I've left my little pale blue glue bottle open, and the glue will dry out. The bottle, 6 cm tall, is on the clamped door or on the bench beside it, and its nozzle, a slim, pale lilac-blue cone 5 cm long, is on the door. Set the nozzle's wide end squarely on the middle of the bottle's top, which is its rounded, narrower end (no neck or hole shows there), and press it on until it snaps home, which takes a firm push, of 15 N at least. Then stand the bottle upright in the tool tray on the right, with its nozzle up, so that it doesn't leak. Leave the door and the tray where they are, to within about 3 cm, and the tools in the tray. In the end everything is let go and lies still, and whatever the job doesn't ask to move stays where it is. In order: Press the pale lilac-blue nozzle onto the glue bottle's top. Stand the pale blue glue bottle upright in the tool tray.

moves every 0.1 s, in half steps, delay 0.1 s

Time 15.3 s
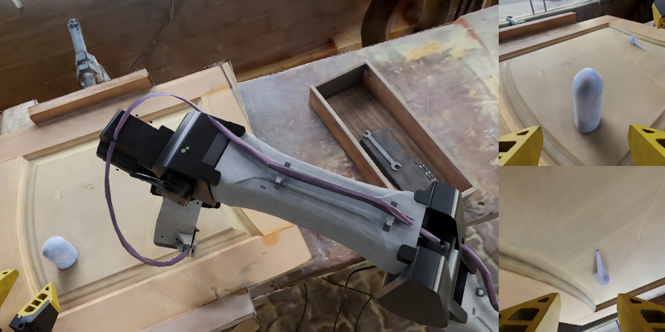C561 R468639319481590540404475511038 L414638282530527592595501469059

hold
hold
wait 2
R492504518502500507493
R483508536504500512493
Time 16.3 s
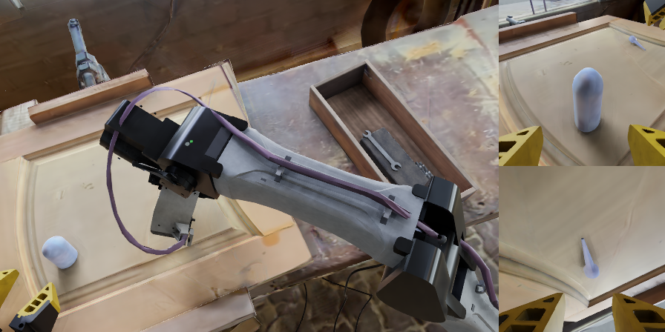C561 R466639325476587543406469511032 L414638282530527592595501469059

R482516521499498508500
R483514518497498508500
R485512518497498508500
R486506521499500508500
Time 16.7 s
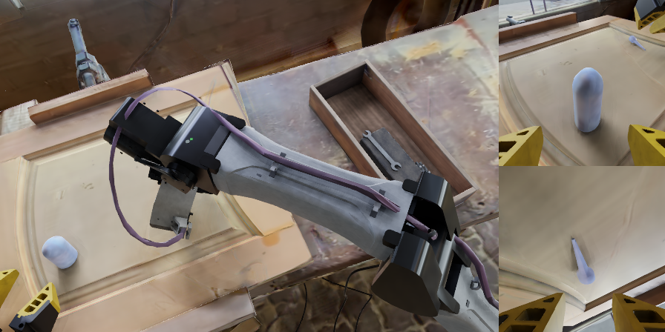C561 R464642328475586544406467510032 L414638282530527592595501469059

R486502523501500509500
R485500524501500509500
R486500521501500509500
R488500517499500508500
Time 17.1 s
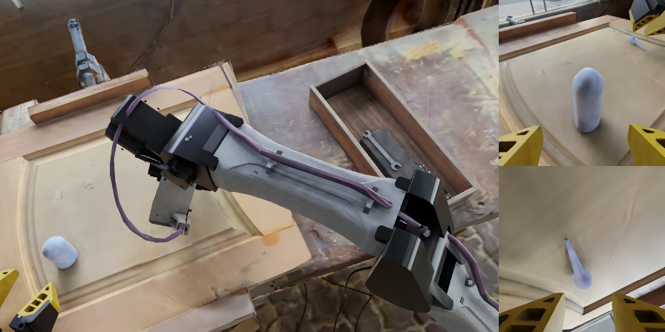C561 R463644330474586545407466510032 L414638282530527592595501469059

R492498512498498506500
R491498507498498506500
R494498506498498506500
R498500506
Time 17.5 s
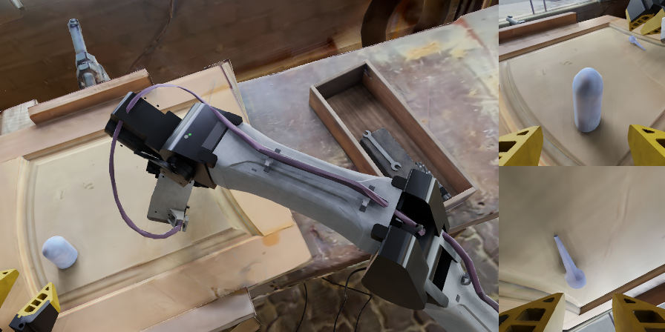C561 R462644331473585545407465510032 L414638282530527592595501469059

R498498506
hold
hold
hold
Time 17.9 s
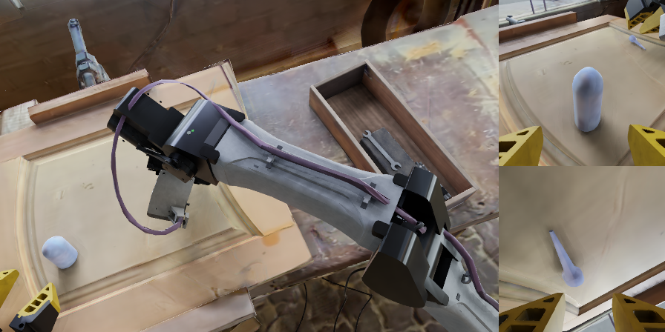C561 R461643332471585544408463510032 L414638282530527592595501469059

hold
hold
hold
R501496498
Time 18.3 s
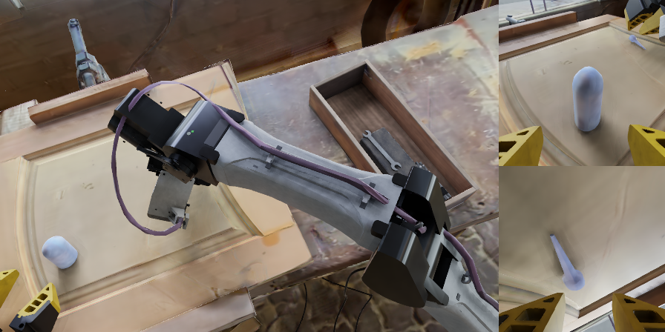C561 R461644332471585544407463510032 L414638282530527591595501469059

R501496498
R501496498
R500492500
R500490500
R500490500
R500490500
R500492500
R500492500
R500492500
R500492500
R500492500
R500492500
R500500500501500498500 L509504518
R501506503 L517508536501502498500
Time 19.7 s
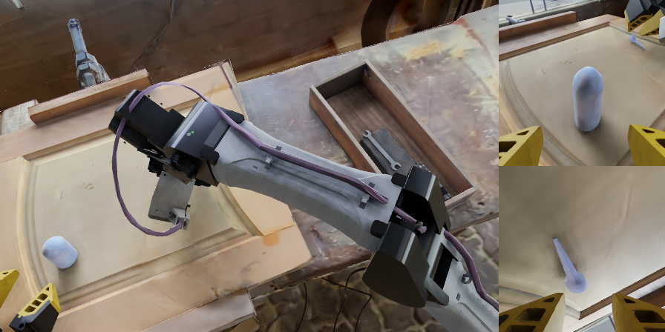C561 R462645332471585543407464510032 L414638282530527591595501469059

R501508503 L517504538
R501514503499502496500 L517482544508502496500
R501520503498500493500 L517464544515502494500
R503524503499502491500 L516462546515502494500
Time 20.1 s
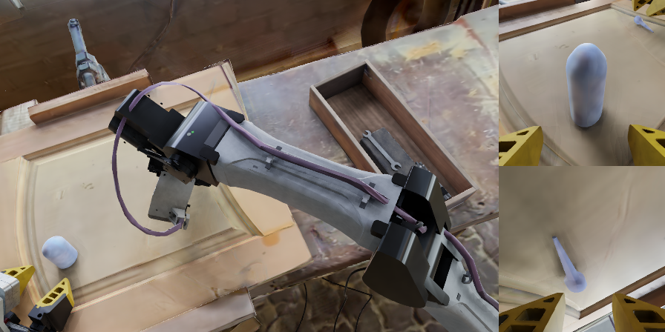C561 R462644332471585543407464510032 L415644285530533590595501468059

R502528505499502489500 L513468541512500496500
R503538503498502489500 L509470529510500495500
R505546504498502487500 L508470526510500495500
R507556505496502486500 L510472525510502495500
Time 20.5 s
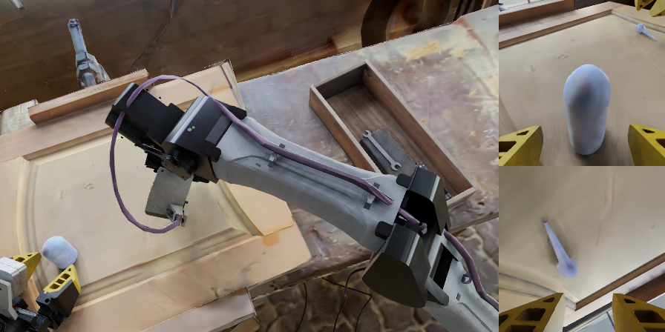C561 R461641332470584544408462510032 L417644290530531590595501468059

R507560505497502484500 L511474529510502497500
R507562505495502483500 L510474531510500497500
R507564505495502483500 L511472529510500495500
R507560505497502484500 L509472522510500495500
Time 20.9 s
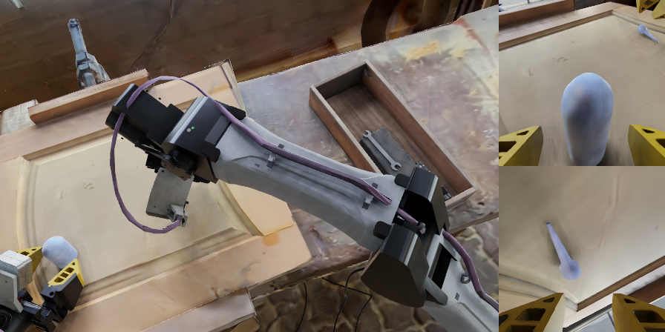C561 R462642333471585544407463510032 L418644292530531590595501468059

R505552504498502487500 L507472517510502497500
R505548504498502487500 L506470515510502497500
R505548504498500489500 L506470515510502495500
R505548504498500489500 L504472514510500495500
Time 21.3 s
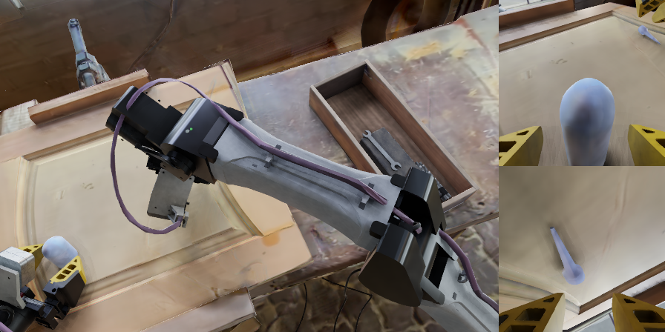C561 R462643333473585544407465510032 L418645293530531590595501468059

R503544503498500489500 L504472512510500497500
R504534501497500490500 L502476511508500496500
R504518501 L502482507505500498500
L501490503
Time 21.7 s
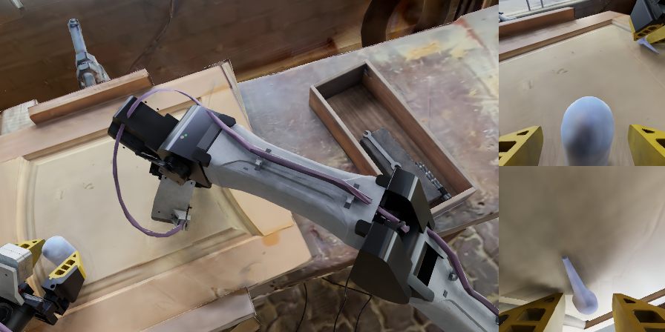C561 R462649333477587544405469511032 L419642294530528591595501468059

hold
hold
hold
hold
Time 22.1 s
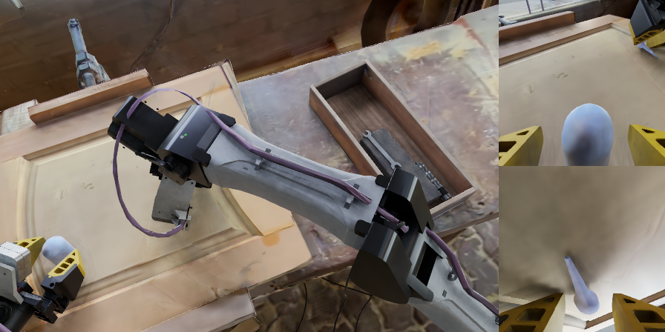C561 R462649333477587543405470511032 L419641295530527591595501468059

hold
hold
R499504497499500502490 L500500500500500500460
R499510497499500502490 L500500500500500500460
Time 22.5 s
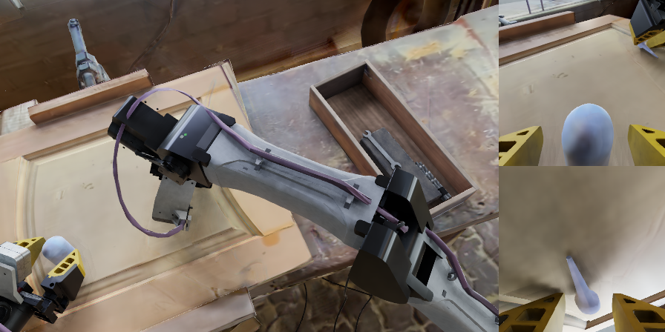C561 R462649333477587543405470511029 L419641295530527591595501468050

R499508497499500502494 L500500500500500500460
R499506497 L500500500500500500472
R501506496 L500500500500500500473
R502506494 L500500500500500500473
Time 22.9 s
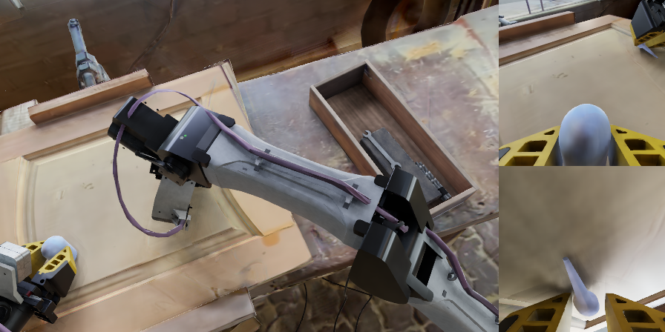C561 R462649333477587544405470511022 L419641295530527591595501468028

R502506494
R502506494
R504506495
R504506495
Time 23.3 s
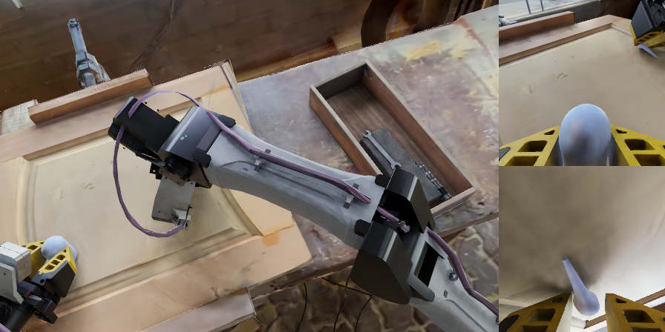C561 R462649334477586545405469510022 L419641295530527591595501468028

R504506495
R502506494498500499478
R502506494498500499478
R502506494496500499484
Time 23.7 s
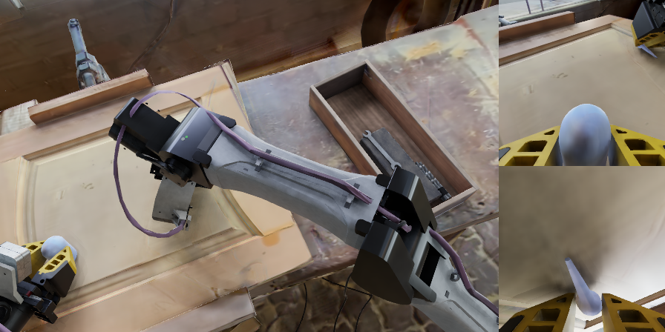C561 R462650334477586545406469510017 L419641295530527591595501468028

R504506495496500499484
R503504497496500499484
R502504494
R502504494
R502504494
R501504496
R499504496
R499504496
R501504496
R501504496
R506494494 L500496500
R510484489 L500492500
R522468480495502502490 L502480501
R533452473490504503490 L504470499500502500490
R539444467482510511490 L520462498500506500490
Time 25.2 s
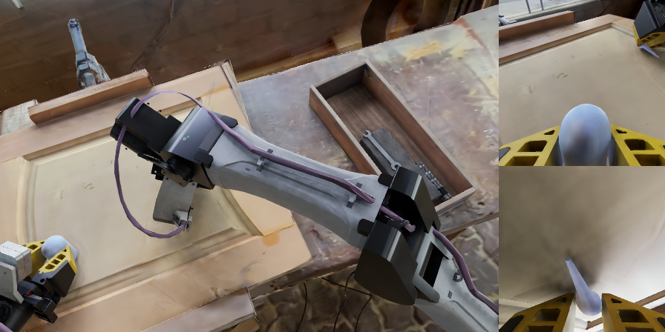C561 R464650331477588542405470512017 L419641295530528591595501468028

R535434468474518521490 L535456495503510499490
R530426468471522530490 L559462495503516499490
R528418474469526534490 L573472491500520500490
R526416475469528536490 L579480491500522500490
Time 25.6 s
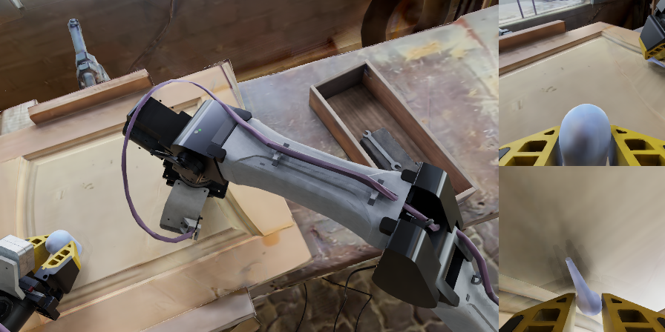C561 R470648325477593528407470523017 L424636295535527590593500464028

R521416471468528538490 L581488492499524502490
R519422469467528539490 L583500493497524501490
R519426469465528539490 L585512493497524503490
R514424471467528539490 L587516494496524505490
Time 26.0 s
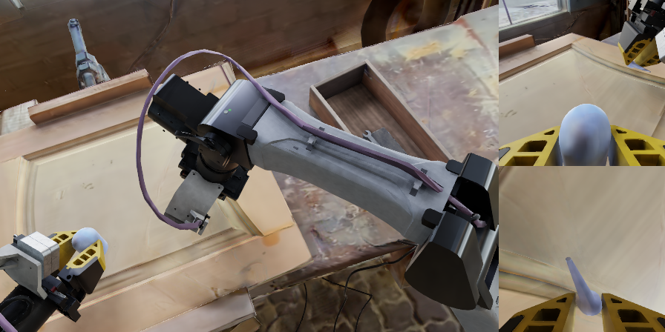C561 R476643320470595513415468543017 L437632294546525585588499453028

R509422474468528542490 L587512492497526503490
R507424473470528543490 L587508494499526504490
R507424473470528545490 L587506494499526504490
R506424477470528545490 L585510493501526504490
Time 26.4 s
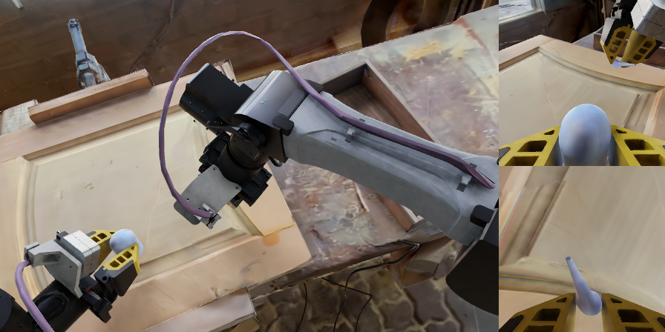C561 R481640314461592498427470561017 L451632294556525579582499443028

R503424478470528545490 L584512491498526506490
R503426478470528545490 L582516490498524506490
R504428476470526545490 L581516492500524506490
R503428478470526545490 L582516490501524504490
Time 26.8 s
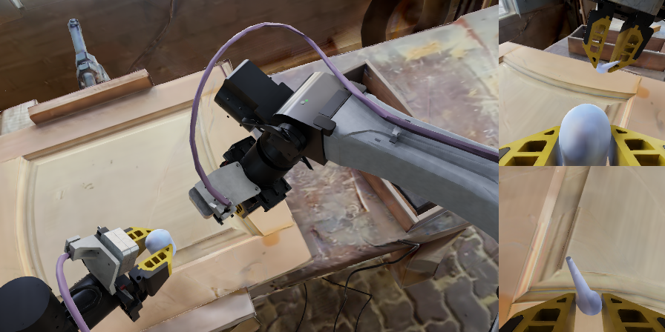C561 R486637308449585486441477577017 L463632293565525572574498433028

R503426480472526545490 L579518491501524504490
R503428480472526545490 L580518490500524506490
R503430478472526545490 L580518490500524506490
R503430480472526545490 L575518490500524506490
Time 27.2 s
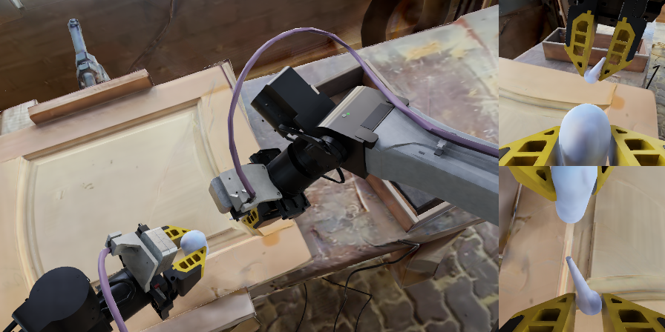C561 R491635303436574478456488589017 L476633293572525564566499425028

R502430482472526545490 L569522490499522504490
R503430484474526546490 L558528491498520506490
R503430484474526546490 L552532491498518506490
R505430485474526546490 L548532489498516506490
